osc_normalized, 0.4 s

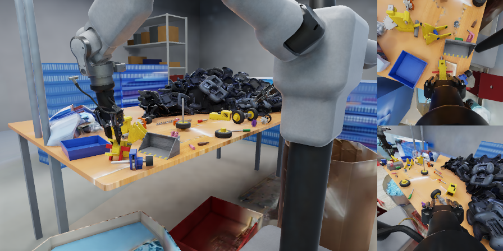R 383 -351 123, 60 49 -63, 69 -71 11, 42. L 435 469 67, 4 -17 -98, -95 -31 1, 27. Camera -249 853 295, 67 -71 -23, -73 -68 0

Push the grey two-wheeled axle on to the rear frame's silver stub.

[0.109, -0.005, -0.046, -0.163, 0.140, 0.356, 0.05, 0.000, 0.000, 0.000, 0.000, 0.000, 0.000, 1.00]
